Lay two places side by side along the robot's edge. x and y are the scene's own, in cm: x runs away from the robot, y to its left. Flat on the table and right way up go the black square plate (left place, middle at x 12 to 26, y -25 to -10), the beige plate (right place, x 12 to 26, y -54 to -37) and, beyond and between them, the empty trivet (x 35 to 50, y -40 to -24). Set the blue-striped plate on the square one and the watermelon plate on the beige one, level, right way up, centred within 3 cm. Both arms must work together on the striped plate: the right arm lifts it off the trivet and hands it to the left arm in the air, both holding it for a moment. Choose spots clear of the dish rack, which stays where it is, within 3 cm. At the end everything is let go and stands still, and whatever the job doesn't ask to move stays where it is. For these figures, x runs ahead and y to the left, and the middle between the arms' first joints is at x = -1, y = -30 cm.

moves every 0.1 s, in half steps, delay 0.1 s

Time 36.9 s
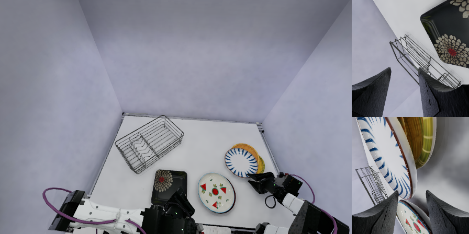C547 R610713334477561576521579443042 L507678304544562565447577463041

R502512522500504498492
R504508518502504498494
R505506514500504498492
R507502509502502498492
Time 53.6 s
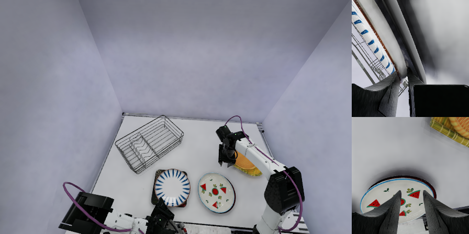C547 R573700348519597513596483480033 L484717304529561574462578450010

R562508545487486425500 L479516508508496503491
R564504544487484425500 L484514505
R562500545487484423500 L490512501
R562498545485484423500 L494510499
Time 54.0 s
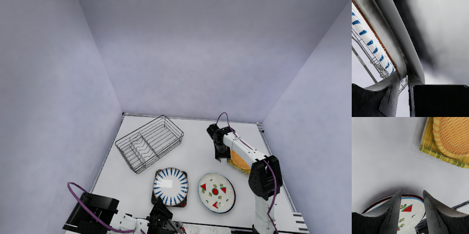C547 R576704357541590511591460484033 L482718305526559577460579453010

R560500543486484429500 L496510496
R558500537488486435500 L496510498
R555496527489486443500 L496510498
R548488518492488451500 L496510498
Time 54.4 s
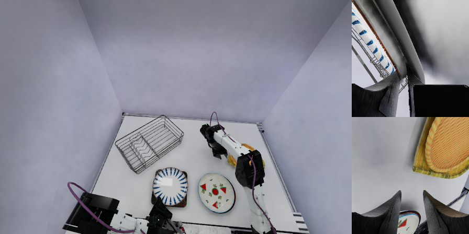C547 R579709364558581509581442489033 L482718306526558577460579454010

R545486512492488461500 L498508496
R545486506493490465500 L500506496
R543490506493490468500 L500504496
R545494506491490471500 L500504496
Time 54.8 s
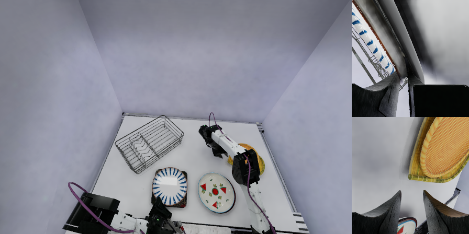C547 R581710365563577510577437491033 L481718306527557577462580454010

R545498506491490471500 L502504498
R543502506492490473500 L502504498
R543502506494492472500 L502504498
R543502504492492473500 L502504498
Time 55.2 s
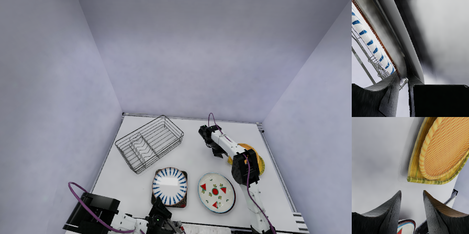C547 R582710366564576511577436492033 L481718306527557577463580453010

R542500500492494473500 L502504498
R540500498490492473500
R538498499492494475500
R538496499492494475500
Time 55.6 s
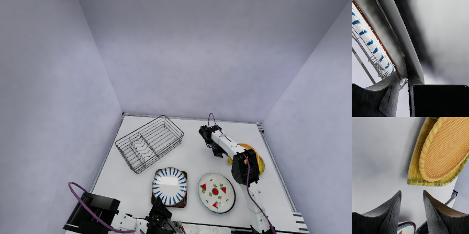C547 R582711367565576511576436492033 L481718306526557578462580454010

R538496497492494475500
R534494497492494477500
R528490495494494480500
R520486498497496484500
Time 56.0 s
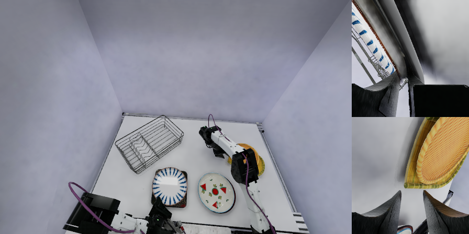C547 R585712367569572510572431495033 L481718306526557578462580454010

R514486499499496490500
R506490499499498494500
R502494502
hold
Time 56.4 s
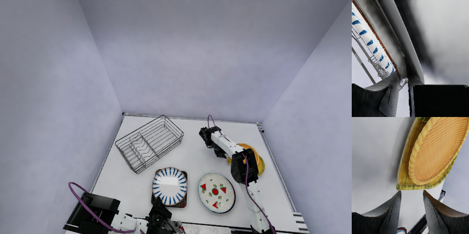C547 R587711366573568510568427498033 L481718306526557578462580454010

hold
R496500502
R496500502
R496500502
R496500502
R496500502
R496500502
R496500502
R496500502
R496500502
R496500502
R496500502
R496500502
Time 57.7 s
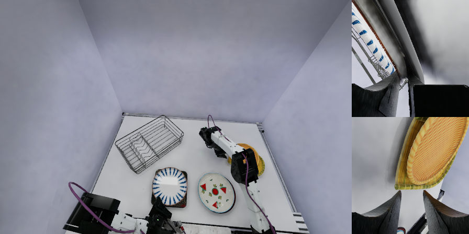C547 R587710366573568510568427498033 L481718306526557578462580454010

hold
hold
hold
R498504498
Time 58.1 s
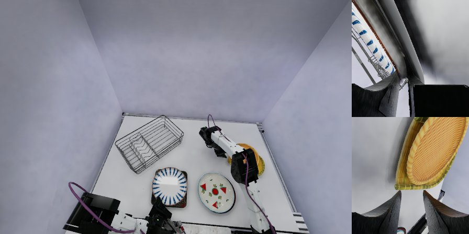C547 R587710367573568510569427497033 L481718306526557578462580454010

hold
R505510506506500503500 L506488503504500496491
R511516511512500505500 L513474509513496489491
R521524512510500503500 L511474507511496489491
R529520509508500503500 L511474507511498491491
R531506515508500503500 L497458492514498495519
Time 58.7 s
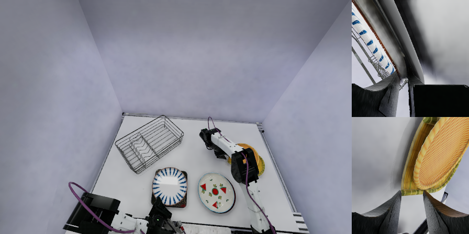C547 R589716367572568510569428496033 L481718306526557578462580454010

R531502513508498503500 L484442479514498499519
R525496510508498501500 L483426463512500499517
R521492508506498501500 L478434456502498498500
R515486509506498501500 L477434464504496498500
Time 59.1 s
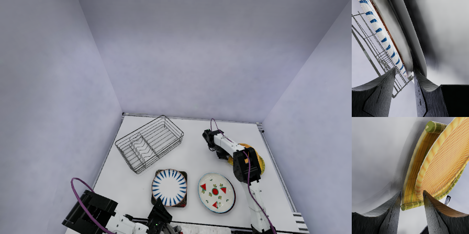C547 R593720368572569510570428495033 L482712300531555578461582458027

R513482507506498501500 L478444480504494498500
R512484503506498499493 L481448492500490500500
R512484501504498500493 L486452499498490502500
R512482499504498500495 L496454496494492501500
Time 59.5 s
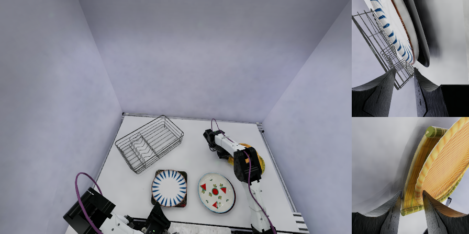C547 R594721368571569511570429495028 L480706296530555578461582458027

R512480501 L499458494494494501500
R514480499 L498462496494494503500
R514482499 L498466496494496503500
R514482499 L498470498496496502500
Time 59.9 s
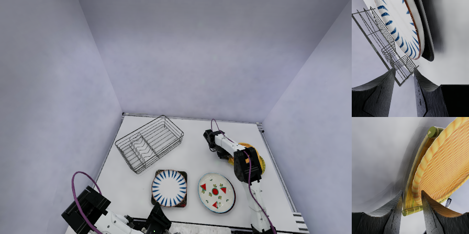C547 R594721368571569511570429496027 L481703295529557577461580455027

R514482499504500500493 L498474500
R512480499504500500493 L498478502
R512480499504500500494 L498480504
R512480499 L498482504
